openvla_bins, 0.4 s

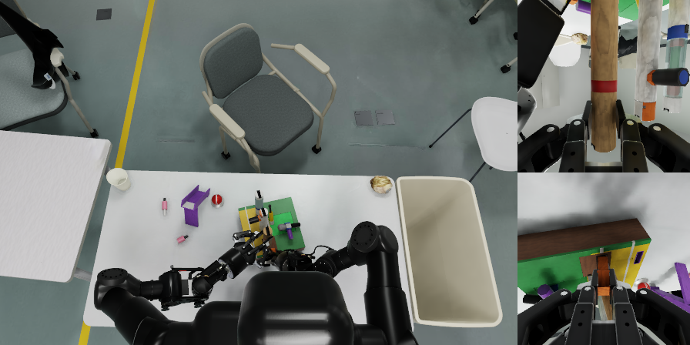R 50 278 1259, -32 -6 95, -94 11 -31, 14. L 23 203 1159, 71 -49 50, -68 -67 31, 28. Camera 1372, 0 -41 -91

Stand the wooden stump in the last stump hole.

128 128 128 128 128 128 0 128 130 133 128 128 128 0
